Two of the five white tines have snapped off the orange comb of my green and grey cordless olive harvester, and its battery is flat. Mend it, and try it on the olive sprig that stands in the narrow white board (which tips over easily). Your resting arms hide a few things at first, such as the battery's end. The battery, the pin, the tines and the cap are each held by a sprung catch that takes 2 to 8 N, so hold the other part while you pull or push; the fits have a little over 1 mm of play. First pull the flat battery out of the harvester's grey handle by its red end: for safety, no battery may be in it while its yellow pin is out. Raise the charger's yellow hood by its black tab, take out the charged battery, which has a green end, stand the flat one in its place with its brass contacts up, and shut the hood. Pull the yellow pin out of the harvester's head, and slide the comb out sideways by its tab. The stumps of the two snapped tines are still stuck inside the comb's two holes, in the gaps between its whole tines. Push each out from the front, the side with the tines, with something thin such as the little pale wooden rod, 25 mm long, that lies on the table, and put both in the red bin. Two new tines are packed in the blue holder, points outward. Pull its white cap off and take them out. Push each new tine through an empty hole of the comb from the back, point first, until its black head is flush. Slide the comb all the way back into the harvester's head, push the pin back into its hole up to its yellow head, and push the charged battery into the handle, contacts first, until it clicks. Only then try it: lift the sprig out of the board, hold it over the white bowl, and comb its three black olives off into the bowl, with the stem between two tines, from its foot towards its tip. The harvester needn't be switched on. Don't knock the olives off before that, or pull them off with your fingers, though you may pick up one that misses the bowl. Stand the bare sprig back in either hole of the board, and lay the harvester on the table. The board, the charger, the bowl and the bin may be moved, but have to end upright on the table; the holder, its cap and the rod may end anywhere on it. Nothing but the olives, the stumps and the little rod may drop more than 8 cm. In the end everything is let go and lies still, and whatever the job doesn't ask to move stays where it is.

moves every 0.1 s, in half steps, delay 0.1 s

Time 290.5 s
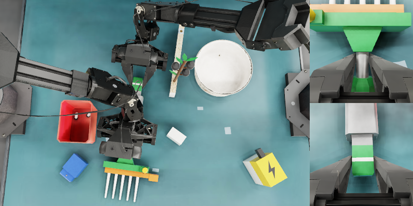C578 R482694300487569429401498516028 L476696257490585449401498515015

R498496467500502500490
R496496466
R497494469
R495496468
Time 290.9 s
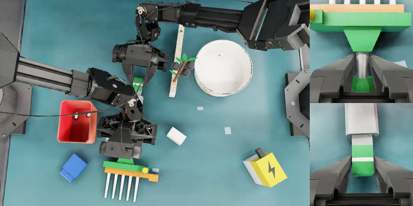C578 R482694300486570430402498518028 L476696257490585449401498515015

R495494468
R495496468
R495496468
R497496469
R496494473
R498494484
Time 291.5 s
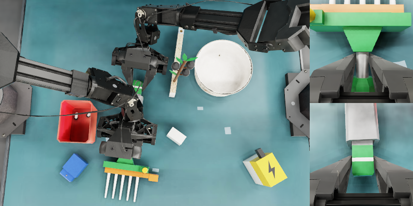C578 R481694297486569429402498517028 L476696256490585449401498515015

R501496498
R501496498
R499496497
R499496497
R499496497
hold
R498496499
hold
hold
hold
hold
R499496497
R499496497
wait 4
R501498503 L502500501500498500532
R500498510 L502500501500500500532
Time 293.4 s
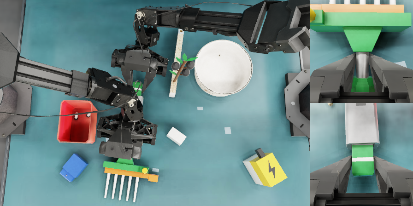C578 R481694296486569429402498518028 L476696257491585449401498515023

R502500511500498500521 L500500500500500500523
R502506518503500499521 L497500491499502502505
R503512531504502501515 L493498481
R504516541506504499500 L493498478
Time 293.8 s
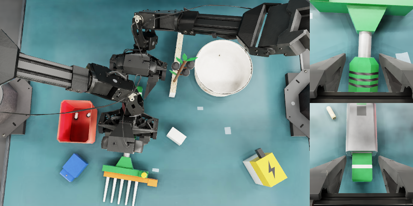C578 R481691292488567427401498515047 L477696260492586449401498513046

R504518544506506499500 L495500482
R506520545507506497500 L498500489
R505518539506504499500
R504516529 L501470498
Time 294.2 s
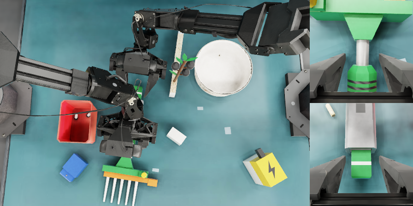C578 R481692295486568428401497516047 L476696257491585449401498515046

R503514514 L502440501
R506494523 L512426503493488493500
R509470537 L522426507486474485500
R517446543500502500500 L523444516483468486500
